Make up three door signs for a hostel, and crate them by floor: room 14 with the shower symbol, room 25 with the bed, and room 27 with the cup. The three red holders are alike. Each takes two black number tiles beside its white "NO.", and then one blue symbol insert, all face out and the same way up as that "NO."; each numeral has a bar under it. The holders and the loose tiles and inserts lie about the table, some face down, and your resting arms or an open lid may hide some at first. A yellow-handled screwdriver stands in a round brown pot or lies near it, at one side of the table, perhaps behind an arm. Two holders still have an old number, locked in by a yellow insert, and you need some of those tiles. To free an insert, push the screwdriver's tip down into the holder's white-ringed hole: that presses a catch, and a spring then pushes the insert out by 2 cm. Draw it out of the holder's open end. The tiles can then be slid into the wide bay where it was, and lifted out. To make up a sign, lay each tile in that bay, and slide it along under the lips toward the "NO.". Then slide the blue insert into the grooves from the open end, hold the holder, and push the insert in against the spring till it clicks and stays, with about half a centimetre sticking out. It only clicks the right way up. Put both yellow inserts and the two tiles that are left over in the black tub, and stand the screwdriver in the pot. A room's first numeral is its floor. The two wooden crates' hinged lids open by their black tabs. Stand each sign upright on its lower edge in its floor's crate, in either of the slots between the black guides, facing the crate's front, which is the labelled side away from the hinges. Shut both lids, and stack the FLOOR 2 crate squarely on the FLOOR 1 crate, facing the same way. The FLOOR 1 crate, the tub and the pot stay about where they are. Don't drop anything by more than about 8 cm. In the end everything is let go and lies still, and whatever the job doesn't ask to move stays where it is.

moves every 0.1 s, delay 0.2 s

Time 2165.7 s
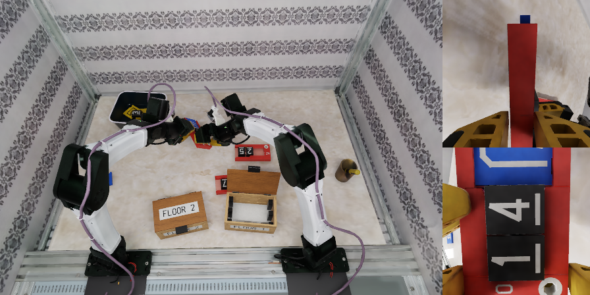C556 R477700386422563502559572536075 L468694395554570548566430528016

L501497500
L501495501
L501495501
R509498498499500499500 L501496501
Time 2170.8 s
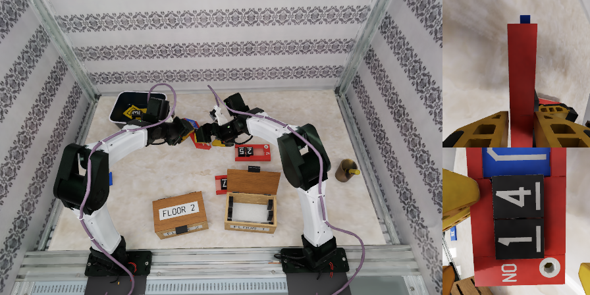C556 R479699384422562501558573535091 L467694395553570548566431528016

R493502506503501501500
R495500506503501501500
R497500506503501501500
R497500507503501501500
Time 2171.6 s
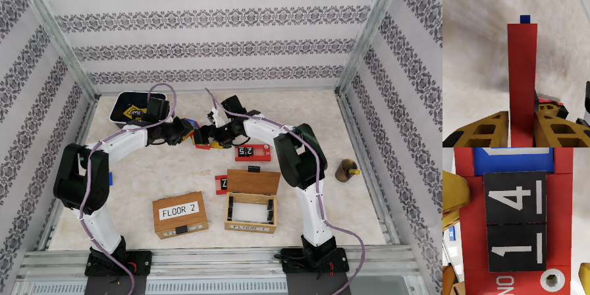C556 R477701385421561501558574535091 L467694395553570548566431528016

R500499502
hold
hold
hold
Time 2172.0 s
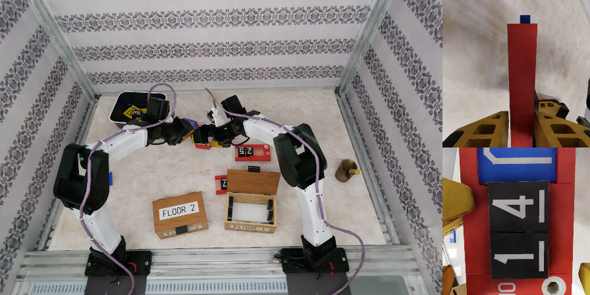C556 R476701385420561502557574537091 L467694395553570548566431528016

R501501500500500499469
R501500500500500499469
R501500500500500499484
R500499499500500500491
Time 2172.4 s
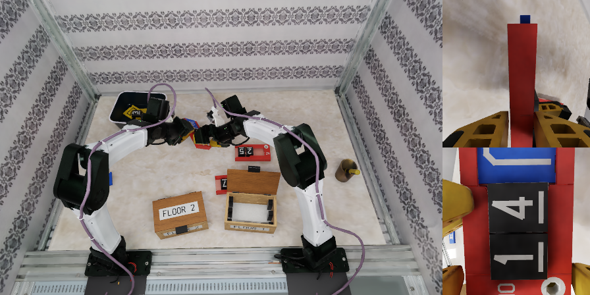C556 R476701386421561503558573536070 L467694395553570548566431528016

R500499499500500500490
R500499499500500500490
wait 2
L500500500499500500522
L500500500499500500522
L500501500499500500515
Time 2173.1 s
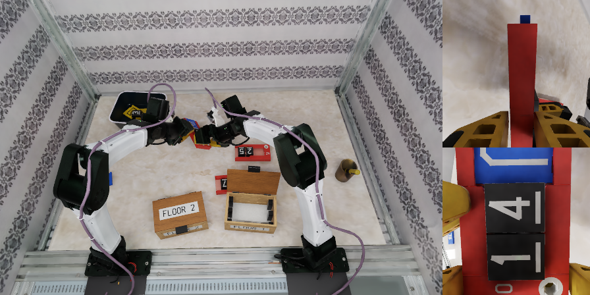C556 R476701386421561503558573536070 L467694395553570548566430528022

L499506497
L498509496497499501500
L498509496497499501500
L492506490495500502500
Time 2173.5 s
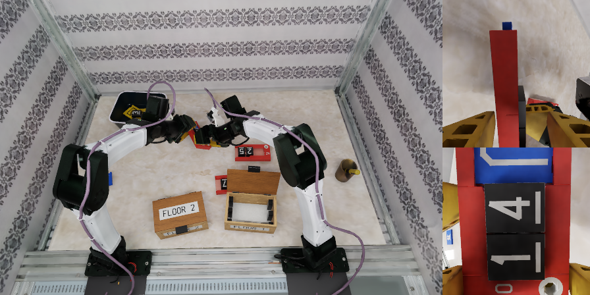C556 R476701386421562503558573536070 L468692396554568549566429526036

L485503483493500502500
L479494477494500503500
L475489475495499503500
L475490475495499503500
L482502477493500503500
L485510481493500504508
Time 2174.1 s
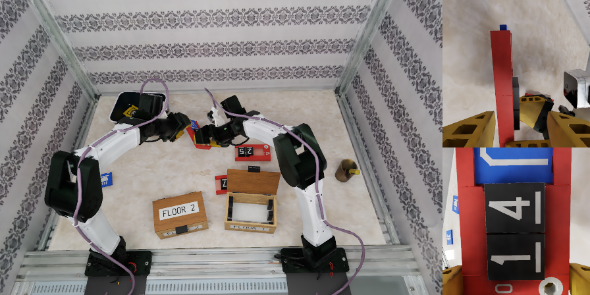C556 R476701386421562503558573536070 L464685393554567551565429525036

L486513485493499504508
L486510489495498504500
L488510490495498504500
L493514492495499503500
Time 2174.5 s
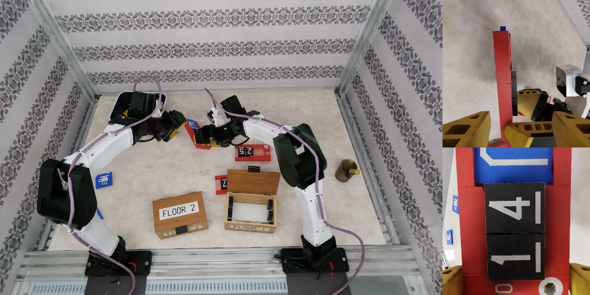C556 R476701386421562503558573536070 L461681390553568551566429525044

L496519494495499503500
L498521495495499503500
L500523496495499503500
L502525498495499503500
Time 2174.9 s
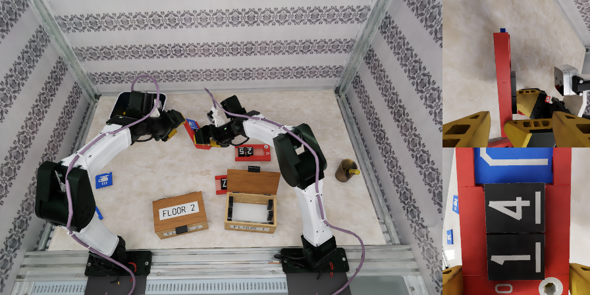C556 R476701385421562503558573536070 L460680390553567552566429525044

L500525498495499503500
L500525498495499503500
L500525498494499503500
L500526498494499503500
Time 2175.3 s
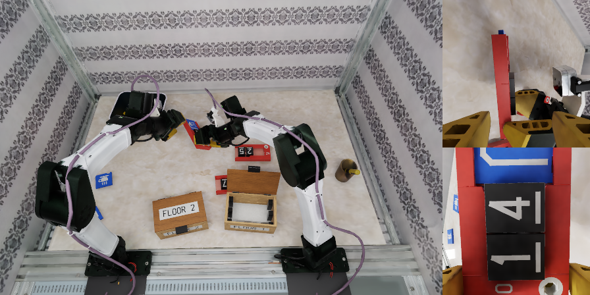C556 R476701385421562502558573536070 L460679390553567552566429525044

L500526497494499503500
L500526497494499503500
L499524497494499503500
L498516498496498503500
L498506500
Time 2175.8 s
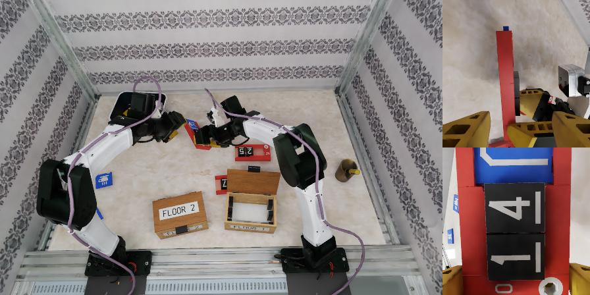C556 R476701385421561502558573536070 L460683390553569550566430526044

L498501500
hold
hold
hold
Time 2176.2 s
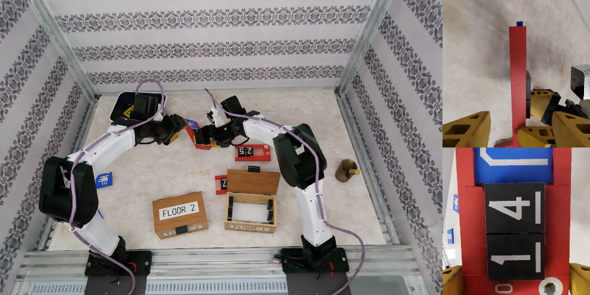C556 R476701385421562502558573536070 L460686390551571549568432528044

hold
L505503504501500498500
L510507509502500497500
L513512511501500497500
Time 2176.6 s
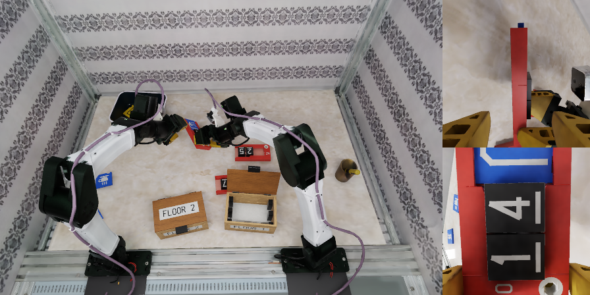C556 R476701385421562502558573536070 L460686390551571549567432529044

L513515510
L511513509
L509509508
L507505507
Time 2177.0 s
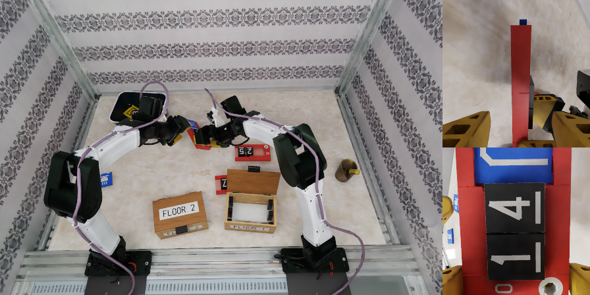C556 R476701385421562502558573536070 L463690391552571548566431529044

L506505507501500499500
L505506506
L505507506
L506506506500501500500
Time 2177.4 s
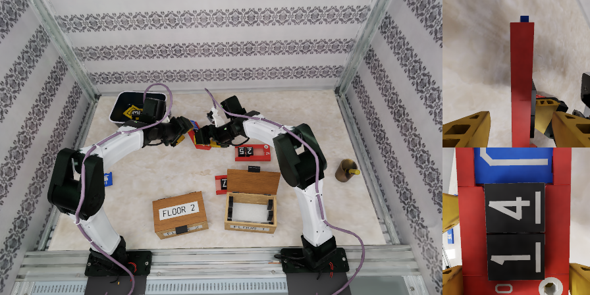C556 R476701385421562502558573536070 L465692392552570548566431530044

L506504506
L505501506
L504497507
L503494507503500499500
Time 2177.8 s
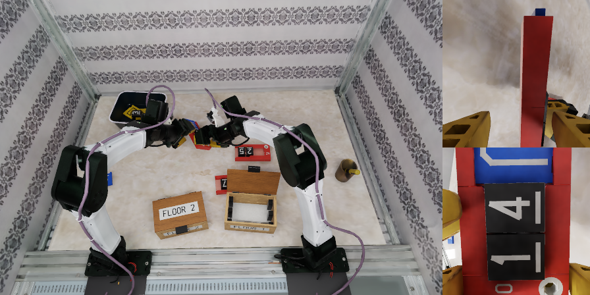C556 R476701385421561502558573536070 L466696392552572546567432531044

L503493507503500499500
L503493507503500499500
L503493507503500499500
L503494506503500499500
L503494506
L502494505
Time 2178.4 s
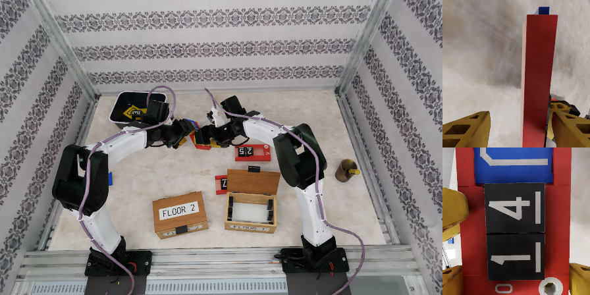C556 R476701385421561502558573536070 L466696393552572547567432531044

L501495504
L500497502
hold
hold
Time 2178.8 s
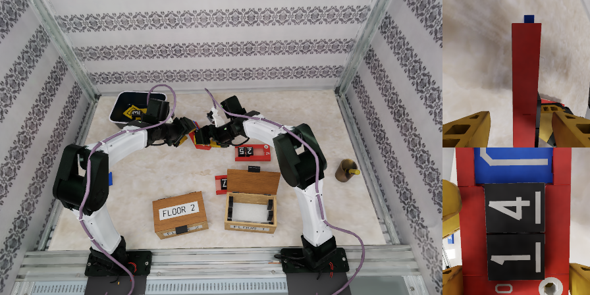C556 R476701385421561502558573536070 L467695394552570548566431529044

hold
L500500499500500500464
L500500499500500500464
L499500500500500500481
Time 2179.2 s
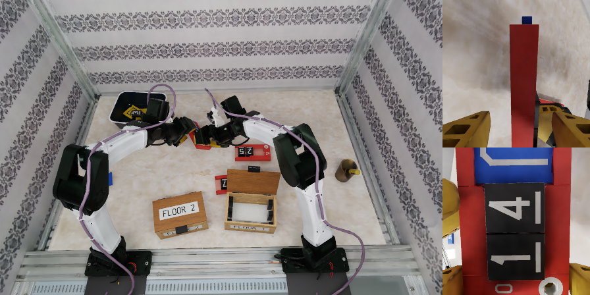C556 R476701385421561502558573536070 L467695394552570548566431529027

L499501499500500500493
L499501499499500500493
L499501499499500500493
hold
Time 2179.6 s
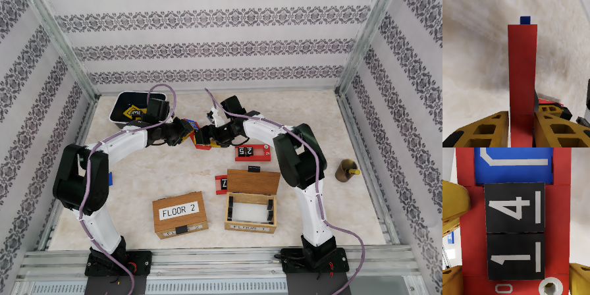C556 R476701385421562502558573536070 L467695394553570548566431529016

hold
R500500501500500500522
R500500501500500500522
R500501501500500500515
R500504501
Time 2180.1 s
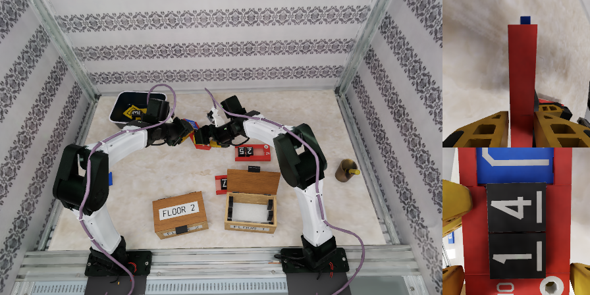C556 R476700385421561502557573537090 L467695394552571548566431530016

R500507501 L500498501
R500507501 L501497501
R509504499498500498500 L501497501
R518501496497499497500 L501497501
R526494494497499497500 L501497501
R532488493496499497500 L501497501
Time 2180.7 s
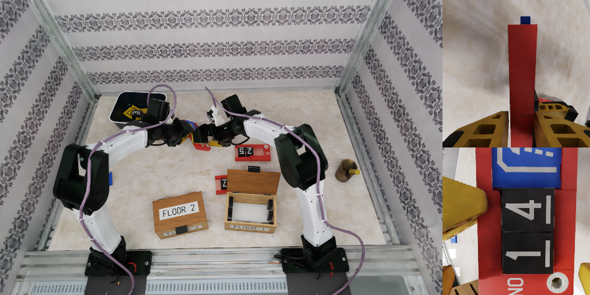C556 R476699385420561502557573537091 L467696394552571548566432530016

R530483492497499498500 L502497501
R523486490497499498500 L501498500
R517491491497499498500 L501498501
R514495493496500497500 L501498501
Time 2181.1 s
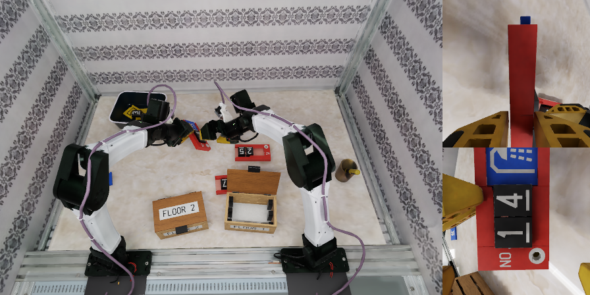C556 R484695386421561503558573537091 L466696394552571548566432530016

R512498495496500497500 L501498501
R507500495497500498500 L502498500
R501499496 L502498500
R496500496 L501498500
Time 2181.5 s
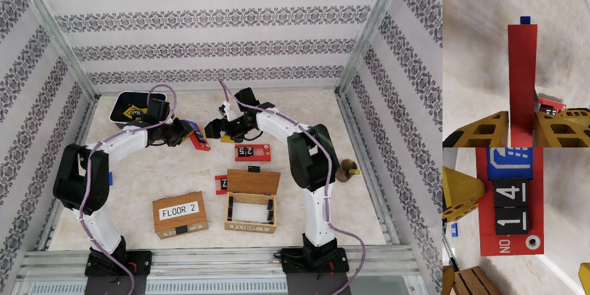C556 R488694386422562502559572536091 L467695394552571548566432530016

R494501496 L500498501
R493503497 L501498501
R492503497 L501498500
R493503497
R495503498
R497503499
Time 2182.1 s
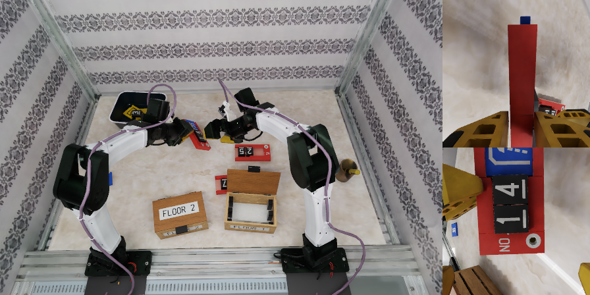C556 R487694385422562502559573536091 L467695394552571548566431530016

R497504499
R497504499
R498504499
R499504500
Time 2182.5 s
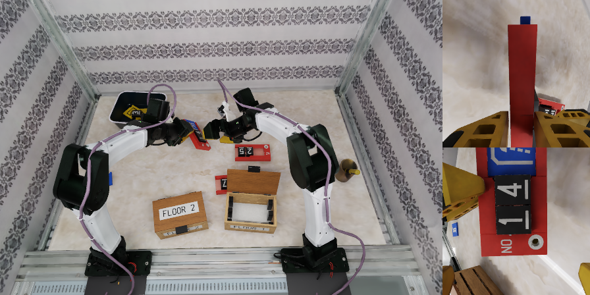C556 R486694385422562502559573535091 L467695394552571548566431530016

R500504501
R501504501
R501504501
R501504501
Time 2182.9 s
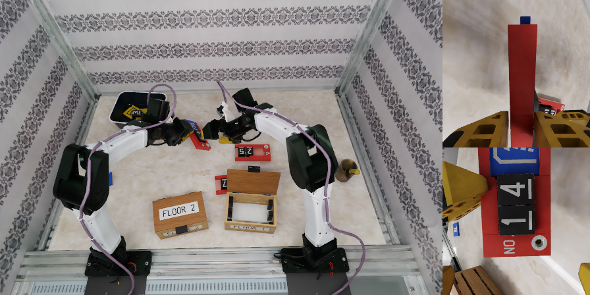C556 R486694385422562502559573535091 L467695394552571548566431530016

R501503500
R500503500
R500503500
R500502500
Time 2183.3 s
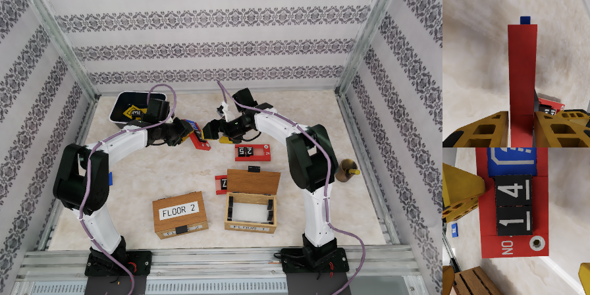C556 R486694385422563502560572535091 L467695394552571548566431530016

R500502500
R500502500
R500502500
R500502500
R500502500
R500502500
R500502499
R493505502500499501500
R486508504
R481511504
R480510504
R484505504501500502500
R487501507502501503500
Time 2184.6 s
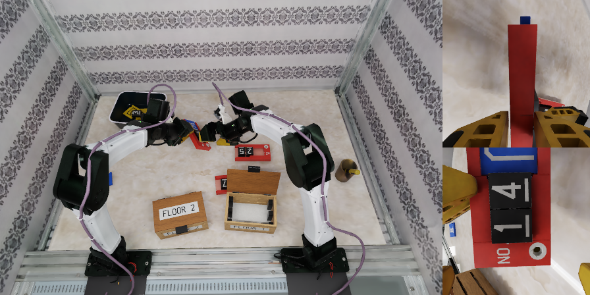C556 R482698384423563499559573535091 L467695394552571548566431530016

R491499508502501502500
R492500507
R492502505
R491503503
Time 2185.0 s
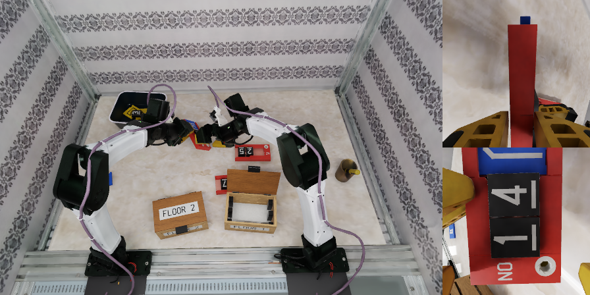C556 R479700384422562500558573535091 L467695394552571548566431530016

R490504503
R492503503500500501500
R495503503
R498502504
